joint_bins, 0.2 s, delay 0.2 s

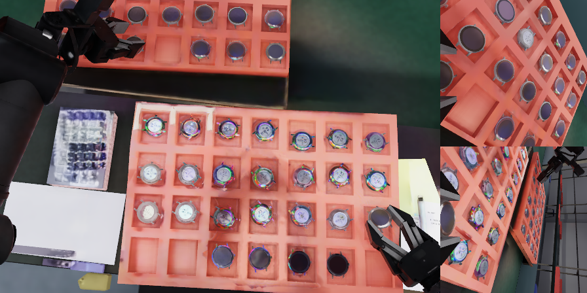R joints 52 -43 -14 -119 -32 -10 25, 304 -273 119, 75 60 -29, 63 -78 0, 42. L joints -48 37 -37 -71 17 44 -45, 630 255 118, 47 -48 -74, -71 -70 0, 49. Camera 212 23 948, 24 2 -97, 10 -99 0

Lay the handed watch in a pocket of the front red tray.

126 128 129 131 129 126 129 68 129 128 128 129 128 126 129 115
